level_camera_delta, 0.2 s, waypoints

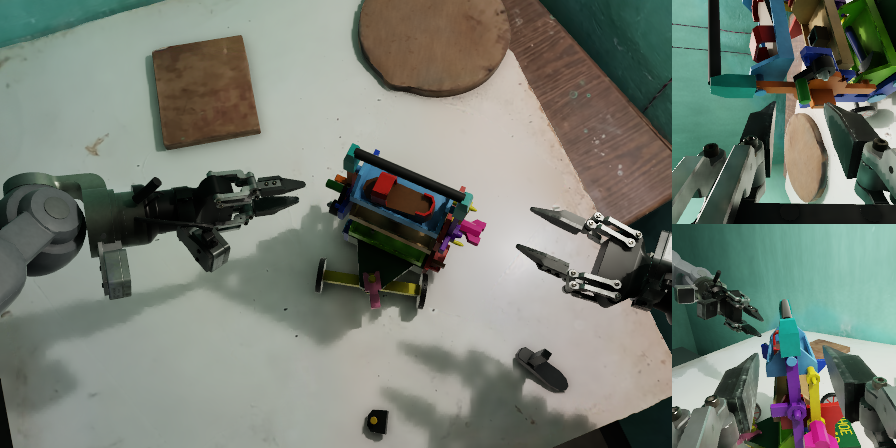R 225 670 229, -90 0 43, 43 -1 90, 48. L -54 719 297, 91 31 27, -26 94 -19, 35. Camera 922, 0 94 33, 100 0 0

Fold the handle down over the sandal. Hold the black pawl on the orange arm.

R500500500500500500501 L502510503495497493501
